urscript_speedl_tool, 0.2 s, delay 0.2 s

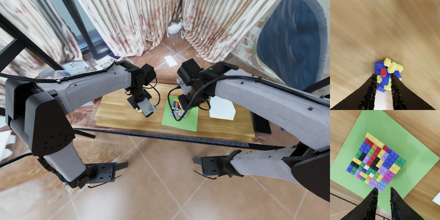R 113 455 226, -6 99 15, 92 -1 39, 19. L -118 513 246, -4 100 -3, -75 -5 -65, 22. Camera 555, 1 92 40, 100 -2 0

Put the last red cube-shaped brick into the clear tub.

speedl(in_tool([0.000, 0.000, 0.000, 0.00, 0.00, 0.00]), a=5) # right
rq_move(203) # right
speedl(in_tool([0.000, 0.000, 0.000, 0.00, 0.00, 0.00]), a=5) # left
rq_move(198) # left
